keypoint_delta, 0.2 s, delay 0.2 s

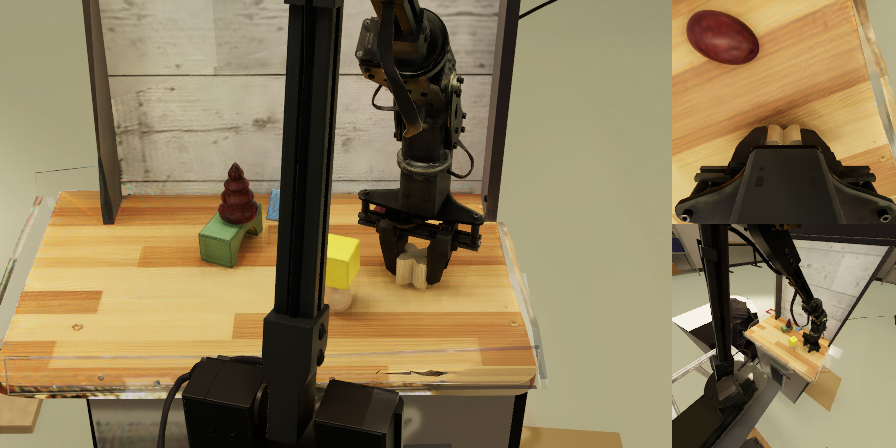R 64 503 658, 0 100 1, 93 0 -37, 24. Camera 522, 0 58 82, 100 0 0

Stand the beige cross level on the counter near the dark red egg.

R500502499521501492477501509
